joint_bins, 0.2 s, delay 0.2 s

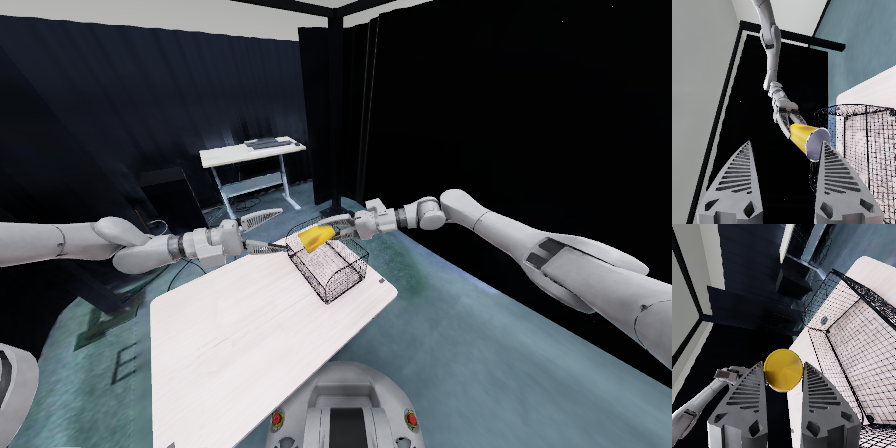R joints 0 -41 -55 -71 122 -61 8, 559 63 264, 12 94 -32, 14 -33 -93, 69. L joints -52 78 141 -82 41 -55 54, 489 194 324, 38 -92 -10, -18 3 -98, 119. Base. Camera 51 26 694, 79 0 -62, 0 -100 0

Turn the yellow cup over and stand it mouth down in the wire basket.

138 131 124 122 120 126 112 89 131 129 126 128 128 127 127 255 128 128 128
